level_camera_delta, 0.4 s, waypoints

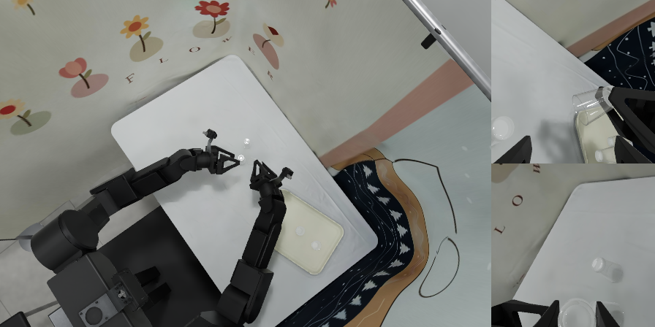R 45 1285 220, -26 36 90, 65 75 -11, 25. L -42 1293 238, 94 33 7, 32 -79 -52, 59. Camera 1421, 0 99 17, 100 0 0

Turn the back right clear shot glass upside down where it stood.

R496518531482485439494 L481496546557509532501
